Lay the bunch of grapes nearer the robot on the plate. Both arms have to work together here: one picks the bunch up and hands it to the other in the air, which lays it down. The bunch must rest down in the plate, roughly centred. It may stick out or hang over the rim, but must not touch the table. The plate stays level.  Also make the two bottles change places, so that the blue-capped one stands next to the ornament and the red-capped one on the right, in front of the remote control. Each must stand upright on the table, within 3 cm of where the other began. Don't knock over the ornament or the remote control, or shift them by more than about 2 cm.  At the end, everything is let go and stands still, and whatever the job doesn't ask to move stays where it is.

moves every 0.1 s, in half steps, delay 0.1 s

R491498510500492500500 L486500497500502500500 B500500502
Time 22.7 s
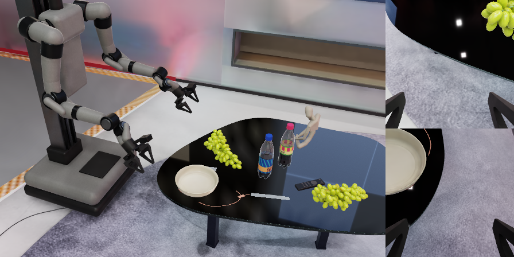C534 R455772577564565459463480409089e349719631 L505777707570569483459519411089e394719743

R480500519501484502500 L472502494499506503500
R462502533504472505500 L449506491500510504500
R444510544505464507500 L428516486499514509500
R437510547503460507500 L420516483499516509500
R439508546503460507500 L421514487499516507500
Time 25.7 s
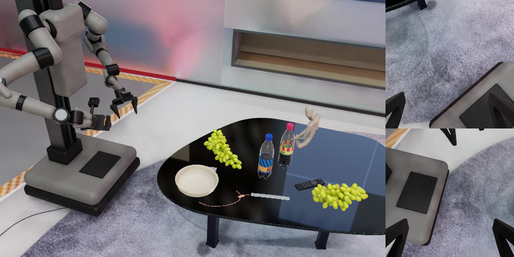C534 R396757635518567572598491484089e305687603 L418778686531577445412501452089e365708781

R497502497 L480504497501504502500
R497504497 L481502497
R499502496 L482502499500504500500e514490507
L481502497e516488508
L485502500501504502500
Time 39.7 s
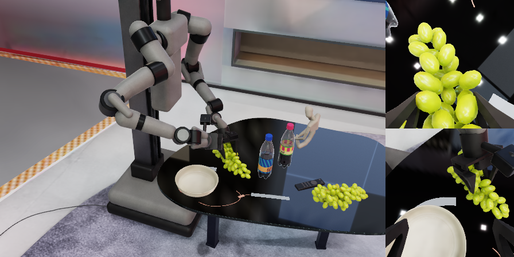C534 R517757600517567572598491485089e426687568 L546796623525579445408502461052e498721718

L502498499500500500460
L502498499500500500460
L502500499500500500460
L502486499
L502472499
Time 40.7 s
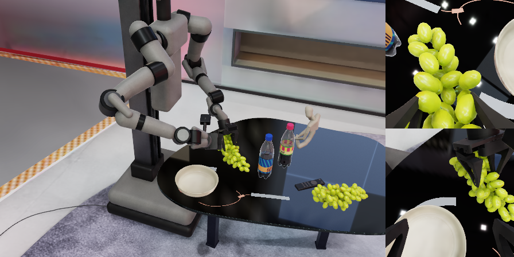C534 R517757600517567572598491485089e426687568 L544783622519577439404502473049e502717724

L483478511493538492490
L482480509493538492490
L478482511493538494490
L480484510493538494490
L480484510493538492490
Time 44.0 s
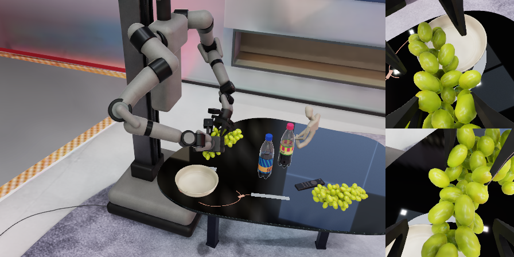C534 R521772614515568571599492487089e432700575 L527771627460564434427521564049e522699736

R503512512
R504512509
R504512509
R506510509
R503508503
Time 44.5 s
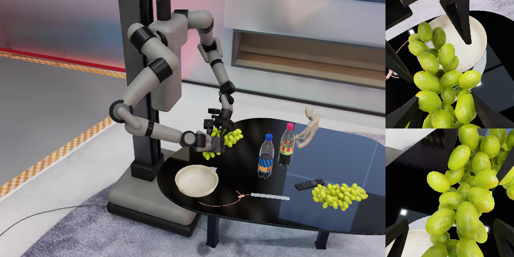C534 R521774617514568572599492488089e432702576 L527771627460564434427521564049e522699736

R503502501
R502502499498500501460
R502502499498500501460
R502500499498500501460
R503500501500500500460
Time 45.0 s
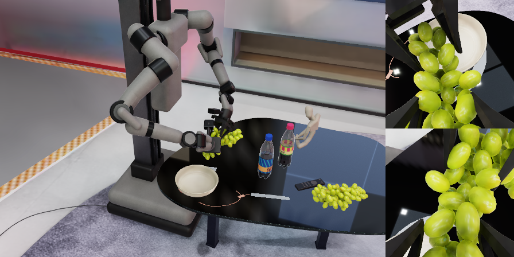C534 R521775617514569571599493487050e432702577 L527771627460564434426521564049e522699736

R502500499500500500460
R504498499500500500460
R504498499500500500460
R502498499499500498460
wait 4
L498500501500502500529
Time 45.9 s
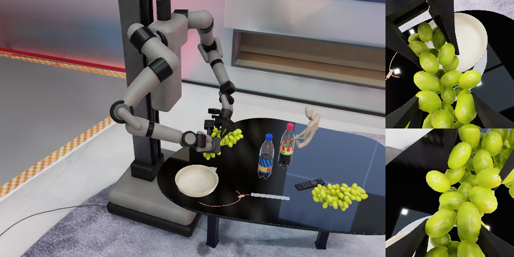C534 R521775617514569571599493487044e433702577 L527771627461564434426521564049e522699736

L498500501500500500530
L498500501500500500526
L502500499500500500507
hold
hold
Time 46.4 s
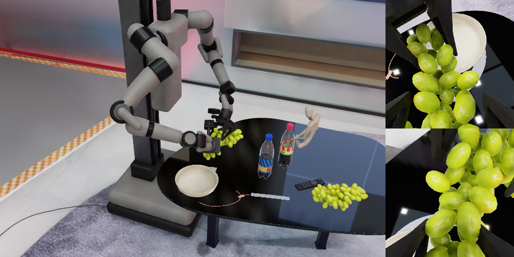C534 R521775617514569571599493487044e433702577 L527771627460564434427521565076e522699736

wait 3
L506492509
L512484519
L522468534
L529460544
R491502493503504503490 L546458544502492499500
R481506484506508504490 L552460539500486500500
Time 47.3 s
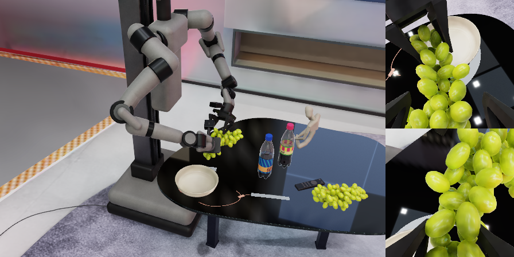C534 R522775617514569571599493487044e433702577 L528766632459563434427520565077e523694741

R460514471509516507490 L562466527499476503500
R445520464513520510490 L569474517499470503500
R435528457514522514490 L572478508499464503500
R435526461516522513490 L574480502498462505500
R439522460515522511490 L574482501498462505500
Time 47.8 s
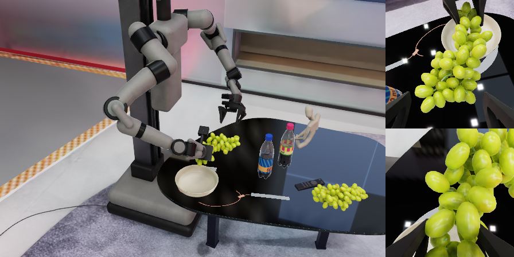C534 R513777608523563574596499471044e427697575 L544757638473561425413517546077e525685746

R439522460515520511490 L574486501498460505500
R439522460514522514490 L571484500498460505495
R439522460514522514490e496470480 L571484500498460505495
R439522460515522511490e504468477 L570484498498462505500
R437522456513520512490 L570484498498462505500
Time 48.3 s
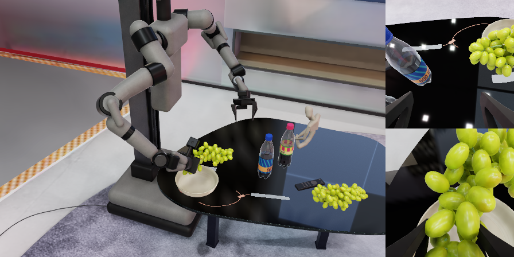C534 R500781597533555577588512454044e423692573 L562754638497559419402513513072e525684747

R442520457513520512490 L571482495496460506500
R439522460515522511490 L571480495495460504500
R460514475509512507490e514486486 L569482496495462504500
R482506492e523482478 L568484497496462506500
R503496497 L570484498496460506495
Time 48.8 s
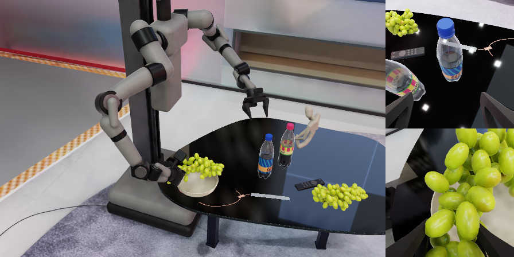C534 R487786590541550577578525443043e423689571 L579749637521557421402508480072e526688744

R514492481 L573484499496460506495
R503498492 L568484498496464506500
Re514490488 L558486498498470505500
Re518488486 L549486498499474503500
R502498495 L530488499498484501500
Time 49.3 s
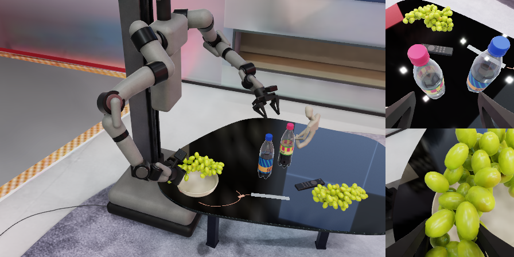C534 R488786590540549577578525443043e426687569 L594747637541557429413502452067e527694739

R507496491 L523492499498488501500
L527494502501486502500
R495502504 L529492501498486501500
R497502503 L526488500498490501500
Re511492491 L523492504500490500500
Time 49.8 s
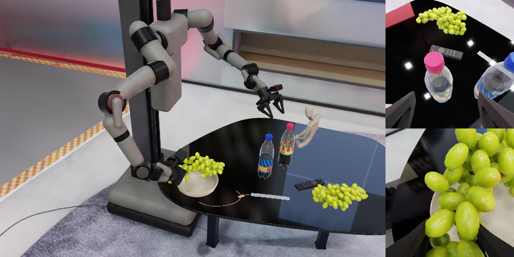C534 R489785589541550577579523443043e427687568 L599746637547557433418500443067e527697735

Re511492491 L522494502500488500500e491524484
R503498497 L522492500498488501500e488528481
R503498497 L515498500498490501500
R497500503 L504500500
R497502503 L503500503
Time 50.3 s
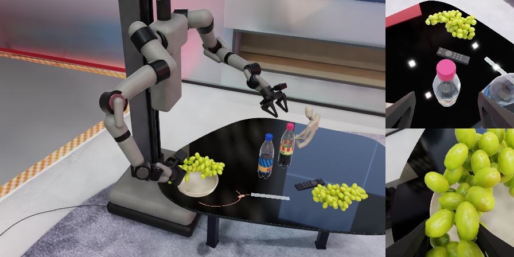C534 R489785589541550576578524443043e428686567 L604744637551557436422499437067e526701732

L504500505
L504502505
L504500505
L503500503
hold
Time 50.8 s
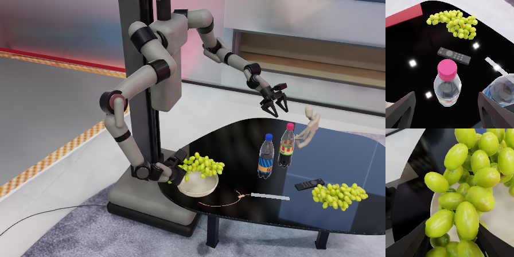C534 R489785589541550577579524443043e429686567 L604744637552557436423499436067e526701731

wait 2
R498510501 L508508493
R498520501503504501490 L513516484
R497532503504504500490 L523530471
R499540503504504500490 L527532455
R504534500 L526532451e508524441
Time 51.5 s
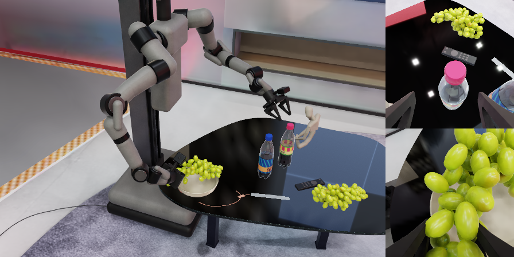C534 R487790589541549577577525442043e428691570 L608749635554558439424500435067e527703727

R509524501 L524524454e507522443
R509512496 L520522458
R505504496 L524518469
R503502497498502501529 L514504477
R501502497498502501529 L505494485
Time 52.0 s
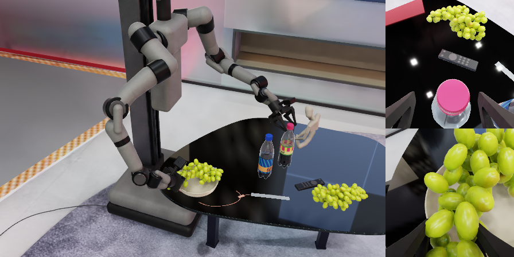C534 R488794589542548577577526442044e428697575 L614757627553558438424500435067e529707716

R500502496498502501526 L499494492
R499500498501500502507 L500494494
L500496494
L500496494
L500494496
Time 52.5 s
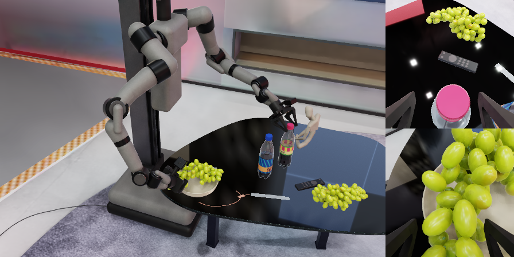C534 R488795589542549576577525441071e428697575 L614757627553558438424500435067e530707715

L499498498502502499460
L500500500502500499460
L497500499500500500460
L497502499500500500467
L498504501501500502471
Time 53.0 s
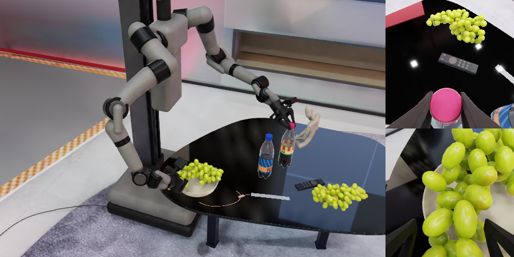C534 R488795589542549576577525441071e428697575 L615756626553557438424500435029e530707715

L498502501501500502471
L497502499500500500471
R494492491
R490482480
R479468465
R470458458
